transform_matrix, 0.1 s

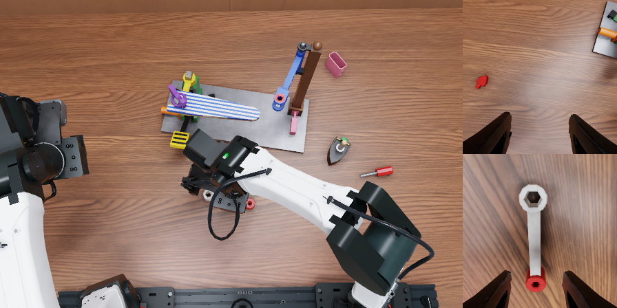R 226 21 61, 2 1 -100, 97 -25 2, 45. L 269 322 232, 45 4 -89, 10 -99 1, 47. Camera 27 32 912, 33 -1 -95, -2 -100 0
right matrix: 0.245 0.969 0.020 0.226 0.969 -0.245 0.011 0.021 0.015 0.017 -1.000 0.061; gripper: 0.045
left matrix: 0.886 0.103 0.452 0.269 0.096 -0.995 0.039 0.322 0.454 0.009 -0.891 0.232; gripper: 0.047

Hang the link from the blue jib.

right matrix: 0.242 0.970 0.001 0.221 0.970 -0.241 -0.024 0.013 -0.023 0.006 -1.000 0.039; gripper: 0.044
left matrix: 0.886 0.103 0.452 0.269 0.096 -0.995 0.038 0.322 0.454 0.009 -0.891 0.232
